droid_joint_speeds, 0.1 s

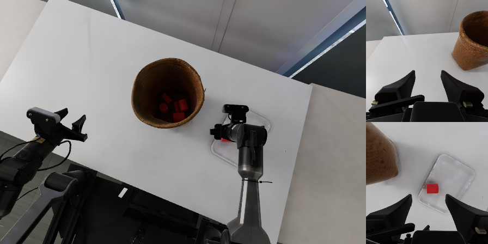R joints 15 107 -90 2 68 -8, 405 -200 156, 18 6 -98, 34 -94 1, 78. L joints 2 43 -35 2 36 -2, 243 313 245, 79 9 -60, 4 -99 -10, 62. Camera 243 -74 843, 18 7 -98, 37 -93 0

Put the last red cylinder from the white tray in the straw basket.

[-0.08, 0.13, 0.11, 0.00, -0.07, -0.06, 0.21, 0.00, 0.00, 0.00, 0.00, 0.00, 0.00, 0.38]
